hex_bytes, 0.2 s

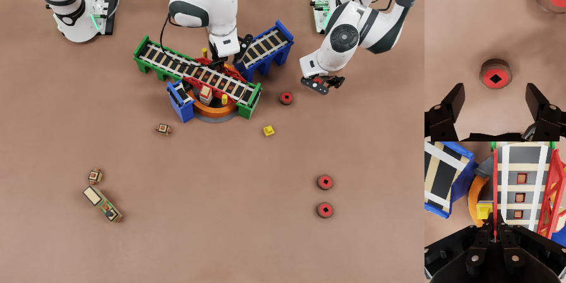R 13 935 604, 0 100 0, -47 0 -89, 6. L 375 1000 585, 14 97 22, -83 -1 55, 76. Camera 1059, -1 94 33, 100 1 0

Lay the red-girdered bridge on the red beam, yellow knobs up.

803804804800800800FFA80080080080080080022A
